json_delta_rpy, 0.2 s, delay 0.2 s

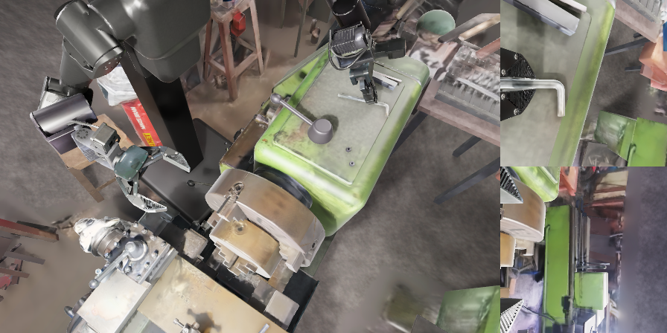R 376 -329 162, 93 27 -24, 28 -96 -1, 103. L 552 327 24, 49 22 -84, 42 -91 1, 12. Camera 661 -423 833, -28 33 -90, 76 65 0

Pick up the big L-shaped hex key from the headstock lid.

{"right": {"position": {"x": 0.2, "y": -0.3, "z": 0.3}, "rotation": {"roll": 0.0, "pitch": -0.1, "yaw": 0.0}}, "left": {"position": {"x": 7.7, "y": -8.4, "z": 7.8}, "rotation": {"roll": -3.4, "pitch": -1.0, "yaw": -0.7}, "grip": 0.00}}
